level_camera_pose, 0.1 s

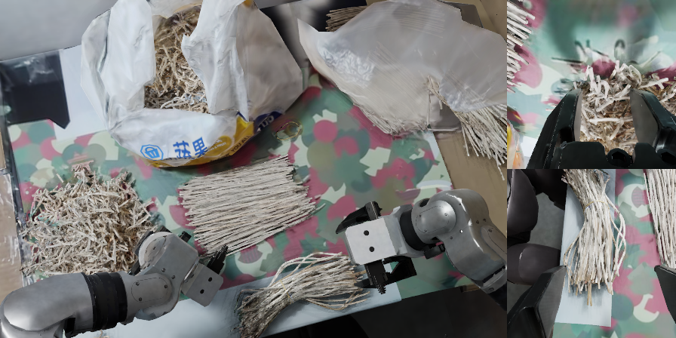R 131 883 120, -56 81 -17, -29 0 96, 69. L -147 960 138, -29 93 20, -57 -1 -82, 35. Camera 989, 0 97 26, 100 0 0
R533721280444581483471500596069 L463740285471593520443499418035

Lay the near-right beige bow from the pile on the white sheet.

L463740284471593520443499418029
